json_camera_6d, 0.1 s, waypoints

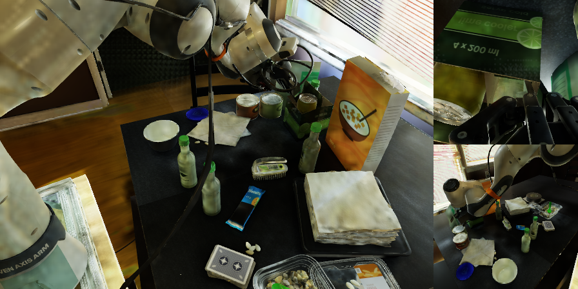R 269 -161 983, 57 62 54, -29 -46 84, 8. Camera 623, -3 -76 -65
{"arm": {"position": [0.269, -0.161, 0.983], "rotation": [-0.770, 0.633, 0.079, -0.292, -0.460, 0.839], "gripper": 0.008}}

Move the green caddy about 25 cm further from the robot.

{"arm": {"position": [0.269, -0.158, 0.983], "rotation": [-0.765, 0.640, 0.069, -0.294, -0.443, 0.847], "gripper": 0.007}}
